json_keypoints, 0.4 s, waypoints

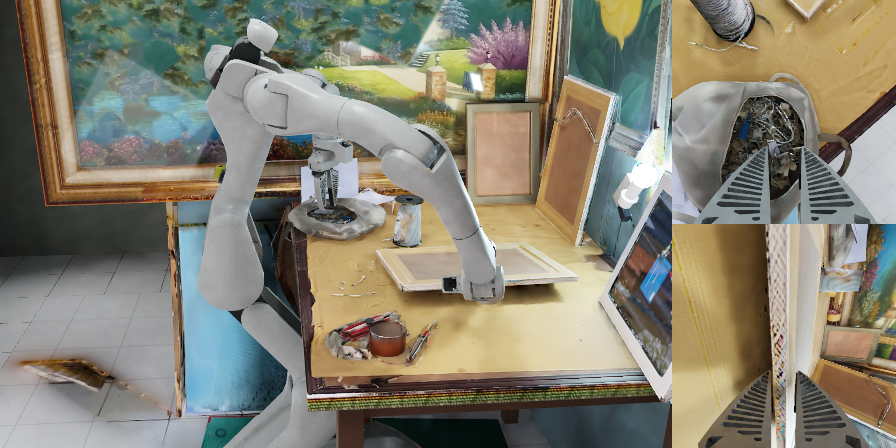R 400 -64 49, 33 86 -40, 0 43 90, 30. L 51 443 102, 4 3 -100, -72 -69 -5, 39. Base. Camera -166 -1703 823, 11 93 -34, 99 -11 0
{"right": {"points": [360.4, -166.5, 97.4, 399.9, -74.6, 26.6, 399.7, -53.3, 71.9]}, "left": {"points": [46.7, 439.3, 222.3, 29.8, 422.9, 101.0, 72.1, 463.5, 103.8]}, "base": [0.0, 0.0, 0.000]}

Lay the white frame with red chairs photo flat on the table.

{"right": {"points": [358.5, -163.9, 86.8, 396.9, -71.5, 16.1, 396.8, -50.2, 61.7]}, "left": {"points": [46.7, 439.3, 222.3, 29.6, 422.7, 101.0, 72.4, 463.8, 103.9]}, "base": [0.0, 0.0, 0.001]}
